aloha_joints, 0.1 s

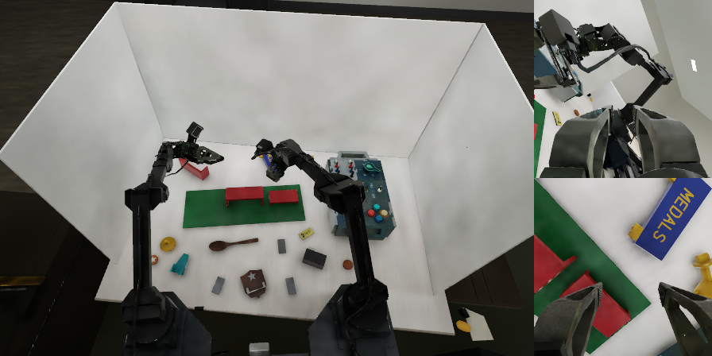R joints 19 40 -19 -1 55 -30, 530 -102 91, 21 7 -98, 76 -64 12, 65. L joints 2 63 -41 -91 116 48, 492 117 252, -37 -91 17, -39 32 86, 20. Camera -167 -8 1059, 57 -4 -82, -6 -100 1
[0.038, 1.097, -0.722, -1.592, 2.032, 0.829, 0.30, 0.327, 0.705, -0.323, -0.026, 0.954, -0.519, 0.98]

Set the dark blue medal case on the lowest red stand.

[0.038, 1.097, -0.722, -1.592, 2.032, 0.829, 0.31, 0.313, 0.739, -0.384, -0.025, 0.905, -0.355, 1.00]
